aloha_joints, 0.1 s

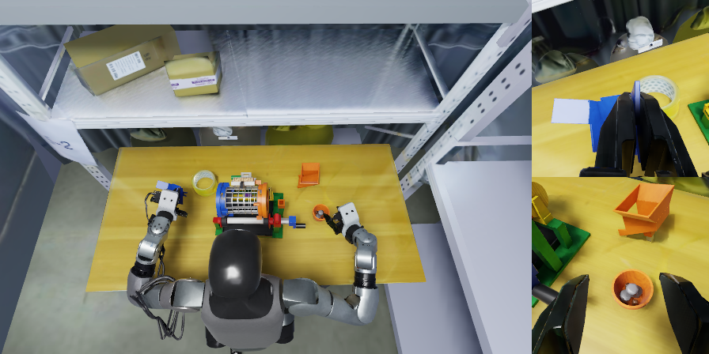R joints 3 -59 -39 -18 47 47 46, 275 -283 177, 77 40 -51, 44 -90 -4, 49. L joints -15 60 27 -34 -59 57 4, 334 240 209, 94 -13 -33, -21 -95 -21, 3. Camera -82 -38 1116, 46 -2 -89, 0 -100 2
[-0.259, 1.044, 0.463, -0.595, -1.033, 1.003, 0.069, 0.04, 0.057, -1.030, -0.681, -0.305, 0.813, 0.819, 0.800, 0.60]

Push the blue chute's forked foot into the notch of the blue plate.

[-0.232, 1.081, 0.449, -0.501, -0.922, 0.806, -0.223, 0.00, 0.057, -1.030, -0.681, -0.305, 0.813, 0.819, 0.800, 0.62]
